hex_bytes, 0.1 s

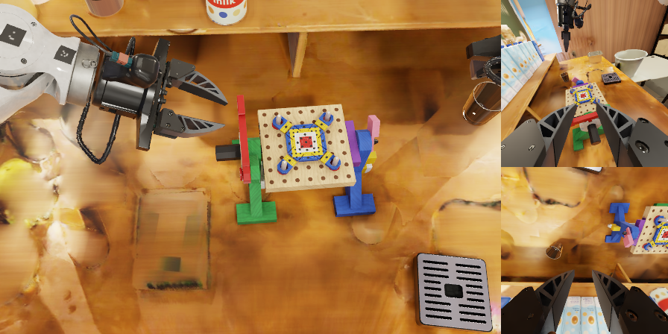R 326 507 382, -4 96 29, -100 -2 -8, 30. L -46 534 326, 90 43 -4, -12 17 -98, 41. Camera 784, 0 91 42, 100 0 0

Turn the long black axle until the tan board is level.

800800800800800800A6874F81D7EF83D8B17A78CC
